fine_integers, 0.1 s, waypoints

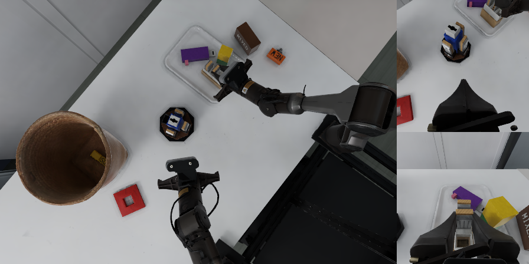R 453 -203 97, 86 -3 -51, -4 -100 0, 26. L 332 96 180, 39 -36 -85, -68 -73 -1, 0. Camera 335 44 938, 5 -6 -100, -77 -64 0
45277,-20266,9659,27091,-442,15475,2571,33189,9630,17982,26467,-10525,7638,0

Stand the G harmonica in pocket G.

45396,-20153,12934,27042,-432,15669,0,33171,9679,17959,26410,-10465,7579,0
